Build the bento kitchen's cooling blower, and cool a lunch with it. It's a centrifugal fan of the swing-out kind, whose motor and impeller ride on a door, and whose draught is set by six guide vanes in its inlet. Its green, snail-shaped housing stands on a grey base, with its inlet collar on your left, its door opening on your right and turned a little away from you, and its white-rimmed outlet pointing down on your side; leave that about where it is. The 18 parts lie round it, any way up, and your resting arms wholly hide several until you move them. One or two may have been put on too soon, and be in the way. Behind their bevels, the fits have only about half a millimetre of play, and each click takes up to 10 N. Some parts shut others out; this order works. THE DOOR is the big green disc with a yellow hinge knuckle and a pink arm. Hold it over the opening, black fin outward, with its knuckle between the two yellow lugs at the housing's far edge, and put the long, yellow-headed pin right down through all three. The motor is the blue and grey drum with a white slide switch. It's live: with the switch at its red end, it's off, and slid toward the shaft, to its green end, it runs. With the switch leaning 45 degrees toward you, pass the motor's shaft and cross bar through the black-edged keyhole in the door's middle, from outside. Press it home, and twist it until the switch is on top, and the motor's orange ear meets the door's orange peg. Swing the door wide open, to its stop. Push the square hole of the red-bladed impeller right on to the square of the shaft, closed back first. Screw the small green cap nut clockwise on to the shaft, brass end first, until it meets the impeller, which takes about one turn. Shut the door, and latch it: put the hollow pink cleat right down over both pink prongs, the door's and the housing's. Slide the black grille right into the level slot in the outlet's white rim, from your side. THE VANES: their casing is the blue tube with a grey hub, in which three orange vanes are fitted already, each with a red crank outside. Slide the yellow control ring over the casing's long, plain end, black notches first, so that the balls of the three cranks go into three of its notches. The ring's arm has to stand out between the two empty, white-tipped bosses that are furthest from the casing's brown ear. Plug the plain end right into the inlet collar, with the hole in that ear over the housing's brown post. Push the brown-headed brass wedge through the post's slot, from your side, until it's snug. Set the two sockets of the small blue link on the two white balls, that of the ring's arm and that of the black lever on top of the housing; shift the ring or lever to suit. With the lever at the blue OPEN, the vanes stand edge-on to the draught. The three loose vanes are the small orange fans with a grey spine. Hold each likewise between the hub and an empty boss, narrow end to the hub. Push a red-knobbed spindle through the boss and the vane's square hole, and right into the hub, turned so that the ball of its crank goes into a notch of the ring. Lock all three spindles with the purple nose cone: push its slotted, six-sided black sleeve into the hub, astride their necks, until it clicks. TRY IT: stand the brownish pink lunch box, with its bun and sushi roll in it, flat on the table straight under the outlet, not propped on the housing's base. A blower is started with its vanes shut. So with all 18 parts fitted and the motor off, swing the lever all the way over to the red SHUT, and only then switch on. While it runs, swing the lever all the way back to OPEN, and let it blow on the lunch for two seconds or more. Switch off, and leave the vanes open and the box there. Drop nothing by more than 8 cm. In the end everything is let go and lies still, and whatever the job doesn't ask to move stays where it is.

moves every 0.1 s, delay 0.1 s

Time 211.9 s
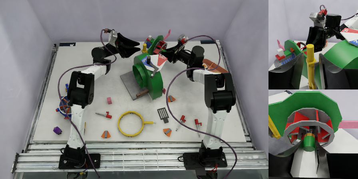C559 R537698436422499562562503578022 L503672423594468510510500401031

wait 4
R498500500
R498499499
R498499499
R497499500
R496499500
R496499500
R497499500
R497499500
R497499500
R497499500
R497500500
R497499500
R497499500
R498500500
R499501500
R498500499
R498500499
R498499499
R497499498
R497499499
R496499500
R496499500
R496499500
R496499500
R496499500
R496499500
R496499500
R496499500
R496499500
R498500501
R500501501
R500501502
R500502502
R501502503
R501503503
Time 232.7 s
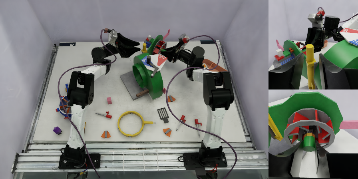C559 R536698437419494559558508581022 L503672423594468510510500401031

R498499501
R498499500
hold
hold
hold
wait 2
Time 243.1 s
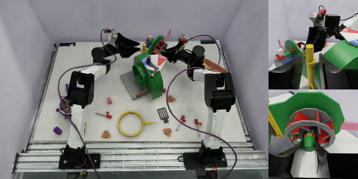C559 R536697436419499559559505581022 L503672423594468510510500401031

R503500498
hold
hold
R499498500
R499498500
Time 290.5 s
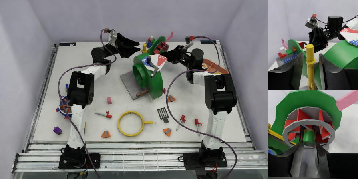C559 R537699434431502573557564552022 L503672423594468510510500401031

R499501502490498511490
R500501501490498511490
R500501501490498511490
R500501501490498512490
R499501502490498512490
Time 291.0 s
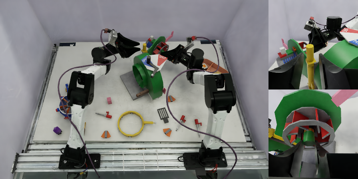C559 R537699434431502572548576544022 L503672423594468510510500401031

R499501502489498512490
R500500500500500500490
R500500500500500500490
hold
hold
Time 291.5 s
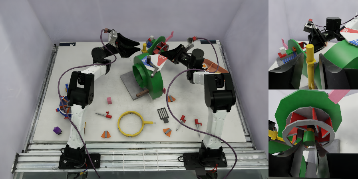C559 R537699434431502572542582539022 L503672423594468510510500401031

R500500499499499501490
R500500499496499503490
R499500499494499506490
R500500500493499507490
R500501500491500509490
R500501500491500509490
R500501501491500510490
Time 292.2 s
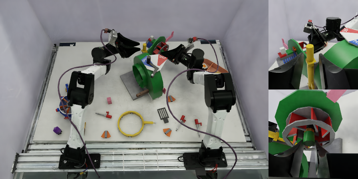C559 R537699434431502572539585535022 L503672423594468510510500401031

R500501501490499510490
R500501501490499510490
R499501501491499510490
R499501501491499510490
R499501501491499510490
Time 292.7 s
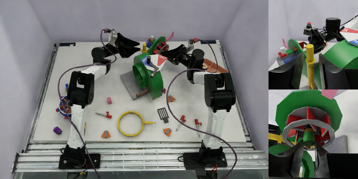C559 R537699434431503572531592526022 L503672423594468510510500401031

R499501502491499510490
R499501502491499510490
R500500500500500500490
R500500500500500500490
hold
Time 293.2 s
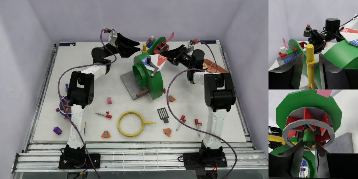C559 R537699434431503572524595520022 L503672423594468510510500401031

hold
R499500499499499501490
R499500499498499502490
R500500500496499504490
R500500500495500505490
R500500500494500506490
R500500500500500500490
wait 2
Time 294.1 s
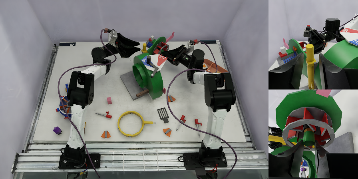C559 R537699434431503572523595518022 L503672423594468510510500401031

hold
R504498497501508500490
R509497494502517501490
R512497486501525501490
R515496483500530501490
R514497482500533501490
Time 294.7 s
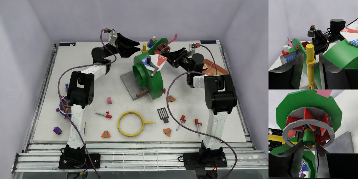C559 R538699430440502580526595517022 L503672423594468510510500401031

R514497481500534502490
R513498479500534502490
R513499478500535502490
R508499476499534502490
R505500475499531502490
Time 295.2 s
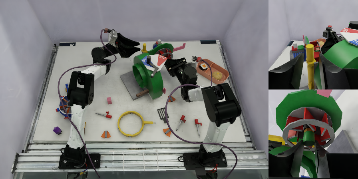C559 R538699420471503596530595507022 L503672423594468510510500401031

R505500480499525502490
R505501487500515502490
R503501493500506502490
R503501496500503502525
R502501497500501502525
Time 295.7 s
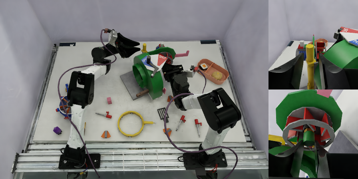C559 R536699415491503600531595500022 L503672423594468510510500401031

R503501497500502502523
R503501497
R504502497
R503502497
R503502497
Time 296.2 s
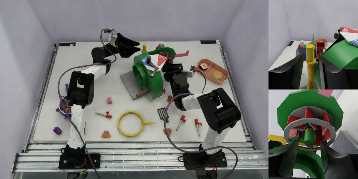C559 R536699414491502600531595501045 L503672423594468510510500401031

R503501498
R502499499
R502497495
R502496491
R502497488
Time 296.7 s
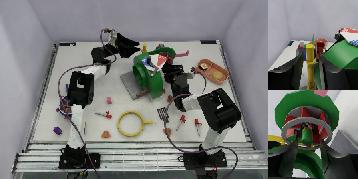C559 R537700413492503600530596499045 L503672423594468510510500401031

R500497492
R500499493
R500501493
R500502491
R499501491
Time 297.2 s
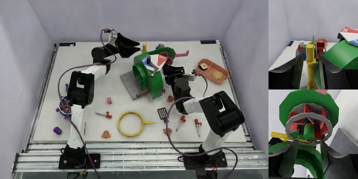C559 R538699410492503600529596500045 L503672423594468510510500401031

R499500493
R500500496
hold
hold
hold
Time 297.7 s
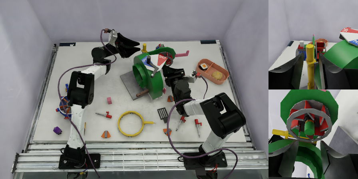C559 R538699407492502600529596500045 L503672423594468510510500401031

hold
R502505501495498492500
R504509501492496484500
R503510501490495482500
R503512503490495482500
R509507492491494481500
R514500481492493480500
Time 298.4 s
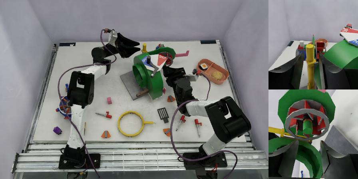C559 R539700406491509599540592495045 L503672423594468510510500401031

R516494476493493481500
R517499467494491482493
R515514462491490481493
R515526456488489480495
R510525467489491484500
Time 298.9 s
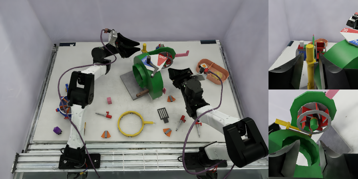C559 R545691396486510598554584499039 L503672423594468510510500401031

R508523466491490483492
R507527464491488481492
R507531466490488481493
R504522473491487479491
R500518482490485477491
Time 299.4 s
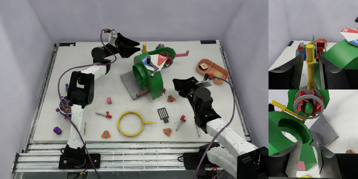C559 R549692382478515596566575504030 L503672423594468510510500401031

R497512499487485473486
R497497515488486472491
R496484530490488474489
R498489537489489475494
R501500533487492477500
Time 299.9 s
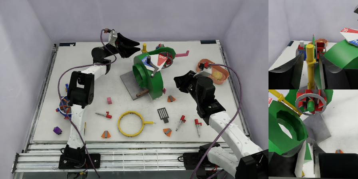C559 R548687386471528592583556509012 L503672423594468510510500401031

R504503534487493479500
R506500536488494480500
R508500538489494481500
R510505539488495481490
R513509538487495482490
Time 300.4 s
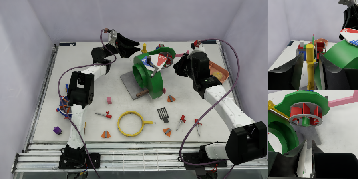C559 R548684402475543587592537509007 L503672423594468510510500401031

R513511536488495483500
R517514536487495483500
R519517535486495482500
R519517532487496483500
R522521531486496483500
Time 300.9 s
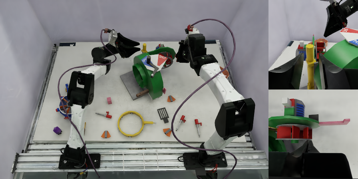C559 R552684419480555581597521509000 L503672423594468510510500401031

R527525529485496483500
R527524527486497484500
R530527527487498485500
R529530525487498486500
R525526521489498489500
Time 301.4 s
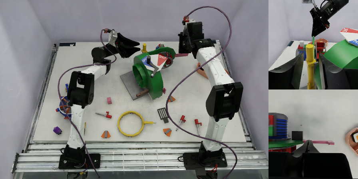C559 R558689432488566575599507510000 L503672423594468510510500401031

R518526521493499492500
R512525518495500496500
R506520511497499498500
R504516505499499500500
R507511486499497502500
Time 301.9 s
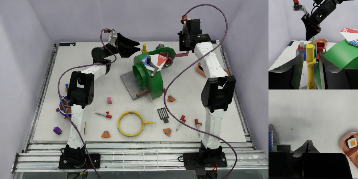C559 R562695440492570571599501511000 L503672423594468510510500401031

R508509470498496505500
R508499470500496505500
R509490467501496505500
R510493467500496506500
R506499470499496505500
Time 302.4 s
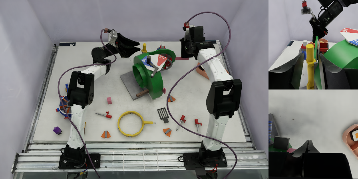C559 R562699430486570570599506514000 L503672423594468510510500401031

R505501464497495505500
R504504461496495505500
R503506465496495504500
R501508460494495504500
R499510458493494504500
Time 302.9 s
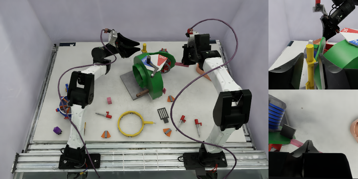C559 R561696417476568569597513520000 L503672423594468510510500401031

R499512463492494504500
R495514458491493504500
R492516455490492504500
R492518459489493503500
R487519455488492503500
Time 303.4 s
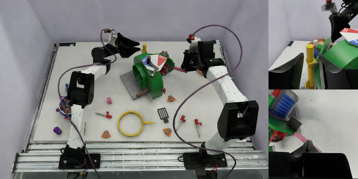C559 R558694406468566568595519526000 L503672423594468510510500401031

R481520454487490502500
R482520459488491502500
R478520456487489502500
R475520457486488503500
R471520456486487503500
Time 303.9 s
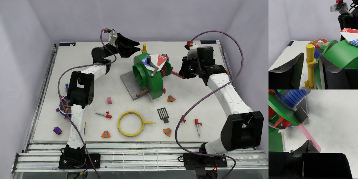C559 R553694395462566564592522532000 L503672423594468510510500401031

R469520455486486504500
R471514463488487504500
R474507469491489504500
R475504474492490504500
R478505476492490504500
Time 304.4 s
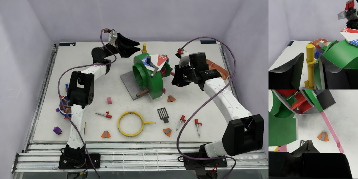C559 R543698384452570553587527542000 L503672423594468510510500401031

R484506480492492503500
R487506482492494503500
R488506484493494502500
R488506484493494502500
R489506485493495502500
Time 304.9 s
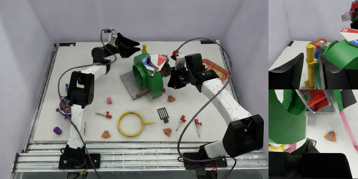C559 R538698381448570548583529547000 L503672423594468510510500401031

R490506486493495502500
R490506486493496502500
R489506486493495502500
R490506487493496502500
R493506488493497502500
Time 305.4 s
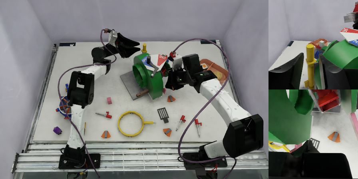C559 R535698379445570546581530550000 L503672423594468510510500401031

R496506490493498502500
R497506490493498501500
R496506490494498501500
R497506490494498501500
R497505492494498501500
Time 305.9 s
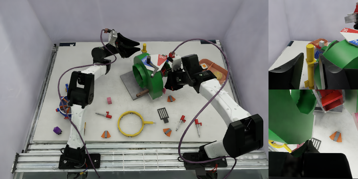C559 R534698378445571544580531551000 L503672423594468510510500401031

R498505494495498501500
R499504497497499501500
R499502500
hold
hold
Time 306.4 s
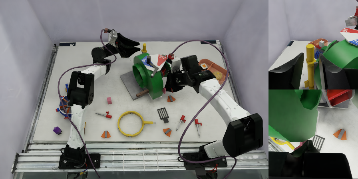C559 R533699376443572540579535551000 L503672423594468510510500401031

R500500502
R500499502
R500499502
R500499502
R500499502
R500499502
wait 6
R508497501500499500500
R515496500499498500500
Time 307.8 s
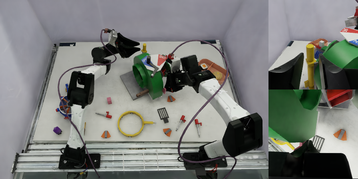C559 R533699376443572540579535551000 L503672423594468510510500401031

R522492496498495502500
R526488492498492503500
R529483482499489507500
R530480473500487512500
R527480468500487513500
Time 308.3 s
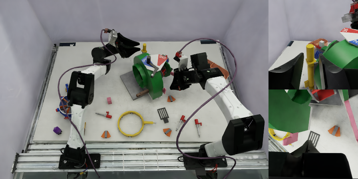C559 R542697376439570537576539552000 L503672423594468510510500401031

R529481478503490512500
R530486488505493509500
R534492499506496507500
R528494502505497506500
R524495511505495505500
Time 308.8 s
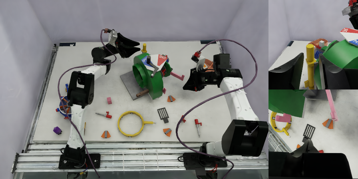C559 R557694375432562539571544555000 L503672423594468510510500401031

R522495518506494504500
R525495525507494504500
R520496519506495504500
R506498521505491504500
R492498525505487505500
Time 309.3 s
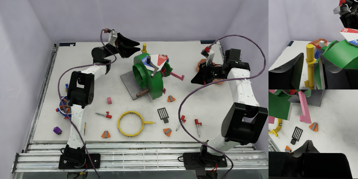C559 R567695385430558542569542559000 L503672423594468510510500401031

R484498533505485506500
R472503529504485506500
R463505521502486506500
R468500510502489505500
R474497508503494504500
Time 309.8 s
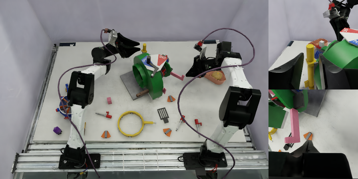C559 R561699397423554532559542569000 L503672423594468510510500401031

R480498507502497504500
R481498498501499503500
R479500486499499503500
R475501474498499503500
R475495467499499502500
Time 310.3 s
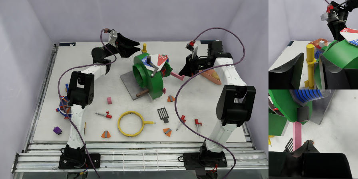C559 R553702398420553530555542572000 L503672423594468510510500401031

R475488468502498502500
R474487471502498501500
R474492473501498501500
R475496474499498500500
R483497481
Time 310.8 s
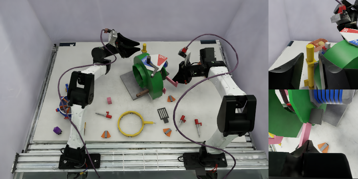C559 R543700388418551527551543575000 L503672423594468510510500401031

R485497484
R488497486500500500500
R490498486
R490497487500499500500
R490497488
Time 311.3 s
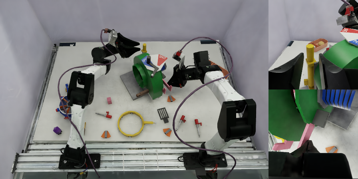C559 R536700383417551525549543576000 L503672423594468510510500401031

R491498488
R494498490
R496497490500500499500
R496497490
R494498489500499499500
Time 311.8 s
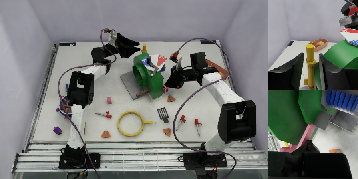C559 R533700381417551524548543576000 L503672423594468510510500401031

R495498489
R497498491
R500499492
R501499493
R501498493
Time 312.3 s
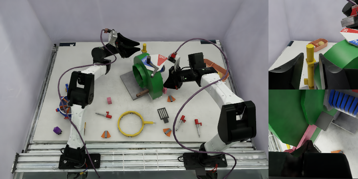C559 R531700380417551523547543577000 L503672423594468510510500401031

R501498493
R501498493
R501499495
R500501496
R500502497
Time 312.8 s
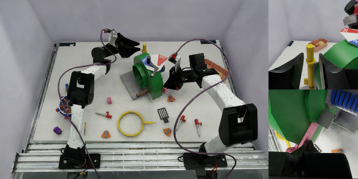C559 R532699379417551524548541577000 L503672423594468510510500401031

R500502497
R499502497
R499502498
R500501498
R500502498
R500501498
R499501498
R500501498
R499501498
R499501498
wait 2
R506500498499498501500 L500487508495496499500
R513499497499497501500 L500474517489491497500
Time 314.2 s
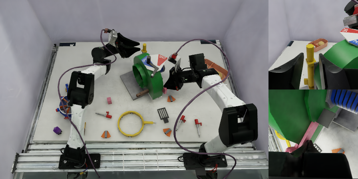C559 R532699379418552524549542577000 L503673423594468510510500401031

R513499498499497501500 L500473516490491497500
R515497502 L497458515491488497500
R516494509503498500500 L496447512493486497500
R519492514505499499500 L496444511492485497500
R522478517510499494500 L494439507490482499500
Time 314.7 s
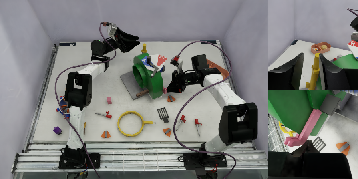C559 R535701375417553517546548575000 L501664429592469524521487403031

R523466517514498490500 L493439505488480500500
R518451516521497486514 L491445499486478503500
R514445513524497482506 L488450494485477505500
R509444506526498480507 L483461486484476508500
R504440502529499479500 L479471482484476510500
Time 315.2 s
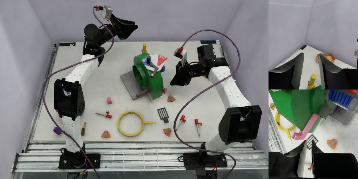C559 R540688379421557522547533582007 L497641429583474548543476413031

R499441499529501481507 L476484477484478512500
R499444501529504483506 L474493474485480513500
R502455506525506487500 L479502477487484512500
R501457510524509490506 L479508474487485513500
R498455512525512493506 L478511470488487514500
